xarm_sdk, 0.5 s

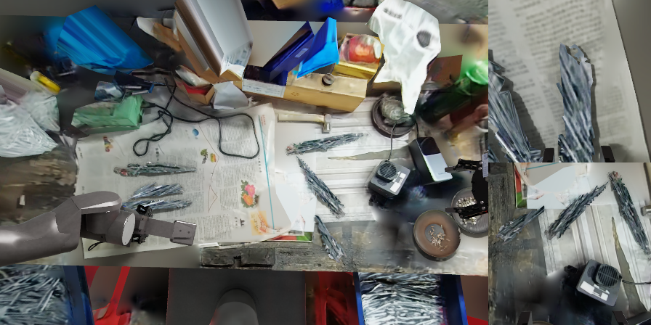R 323 -411 259, 1 49 -87, 99 -10 -4, 70. L 249 228 21, 0 0 -100, -99 15 0, 41. Camera 219 -18 932, 21 1 -98, 3 -100 0
right.set_servo_cartesian([322.9, -411.3, 259.5, -177.2, -29.5, 82.8])
right.set_gripper_position(850)
left.set_servo_cartesian([248.8, 227.6, 21.3, 179.8, -0.1, -98.4])
left.set_gripper_position(494)

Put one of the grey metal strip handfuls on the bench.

right.set_servo_cartesian([322.8, -411.1, 259.4, -177.2, -29.4, 82.8])
left.set_servo_cartesian([249.3, 227.6, 11.7, 180.0, 0.0, -98.7])
left.set_gripper_position(0)
